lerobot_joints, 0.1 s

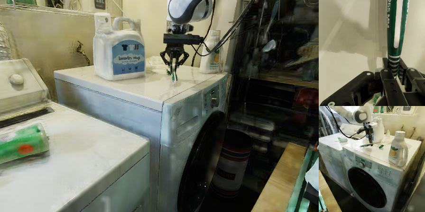R joints 9 13 -11 -110 -5 131 44, 638 -41 39, 10 -12 -99, 69 72 -2, 16. Camera 84 630 210, 63 -67 -38, -71 -70 5
{"j1.pos": 8.8, "j2.pos": 13.3, "j3.pos": -11.3, "j4.pos": -109.7, "j5.pos": -4.6, "j6.pos": 130.7, "j7.pos": 44.3, "grip.pos": 18}

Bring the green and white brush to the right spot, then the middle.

{"j1.pos": 10.0, "j2.pos": 11.2, "j3.pos": -11.6, "j4.pos": -113.0, "j5.pos": -6.9, "j6.pos": 133.1, "j7.pos": 47.8, "grip.pos": 0}
